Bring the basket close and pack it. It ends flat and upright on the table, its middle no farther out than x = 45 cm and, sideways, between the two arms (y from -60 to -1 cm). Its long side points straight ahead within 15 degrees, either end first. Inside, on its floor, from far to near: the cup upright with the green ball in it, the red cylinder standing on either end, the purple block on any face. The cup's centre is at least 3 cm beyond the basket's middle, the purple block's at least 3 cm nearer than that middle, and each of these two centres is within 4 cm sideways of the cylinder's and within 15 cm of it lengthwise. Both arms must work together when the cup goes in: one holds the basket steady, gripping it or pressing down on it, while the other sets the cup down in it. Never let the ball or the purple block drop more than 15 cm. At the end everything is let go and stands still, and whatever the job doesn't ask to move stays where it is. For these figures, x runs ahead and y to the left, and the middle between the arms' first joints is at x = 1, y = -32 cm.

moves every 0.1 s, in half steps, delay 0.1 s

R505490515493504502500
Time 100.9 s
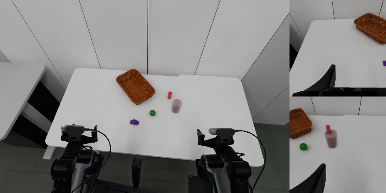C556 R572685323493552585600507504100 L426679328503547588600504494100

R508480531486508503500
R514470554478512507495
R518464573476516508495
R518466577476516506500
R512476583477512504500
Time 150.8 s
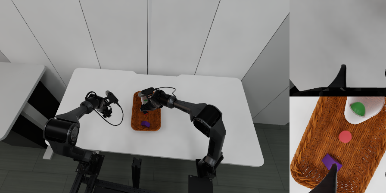C556 R505719372491596525593499536069 L435718371495595530567525430066

R497494490
R498496493
hold
hold
hold
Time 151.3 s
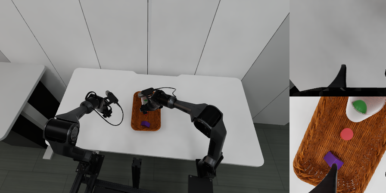C556 R505718371491597524593500536069 L435718371495595530567525430066

hold
hold
hold
hold
hold
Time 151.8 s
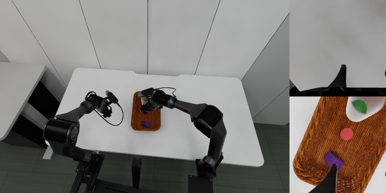C556 R505718371491597524593500536069 L435718371495595530567525430066

hold
hold
hold
hold
hold
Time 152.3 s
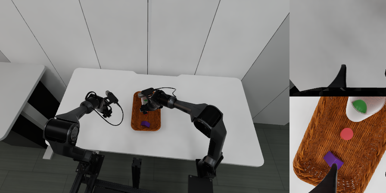C556 R505718371491597524593500536069 L435718371495595530567525430066

done
